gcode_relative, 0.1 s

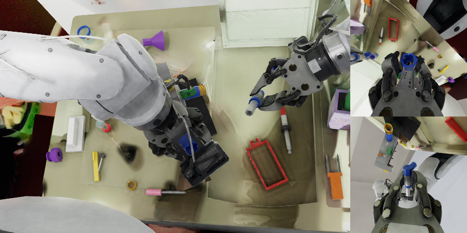R 374 -174 176, -32 83 -46, -69 -54 -48, 20. L 273 -59 185, -12 -25 -96, -65 75 -12, 43. Camera 105 -205 847, 31 25 -92, 11 -97 -23

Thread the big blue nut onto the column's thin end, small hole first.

T1 G91 G1 X-0.2 Y-0.4 Z0.2 A0.0 B0.0 C0.0 S0.0
T2 G91 G1 X1.2 Y-4.4 Z13.6 A-2.7 B1.3 C-2.1 S0.0
